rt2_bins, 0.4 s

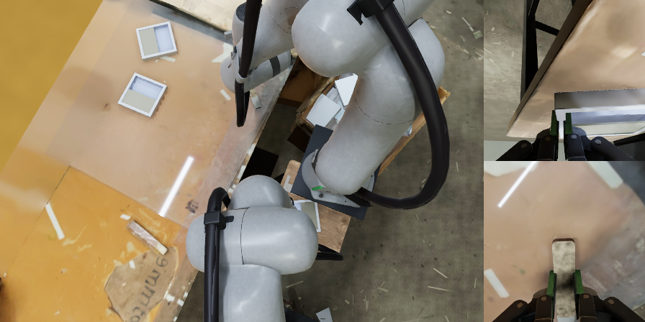R 337 -474 19, 0 0 -100, -73 -68 0, 22. L -22 -91 -200, -51 -26 -82, 46 -89 0, 9. Camera 165 8 1007, 9 -22 -97, -93 -37 0

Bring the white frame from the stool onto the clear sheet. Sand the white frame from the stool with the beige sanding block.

0 129 129 128 128 128 128 255 128 128 128 128 128 128 255
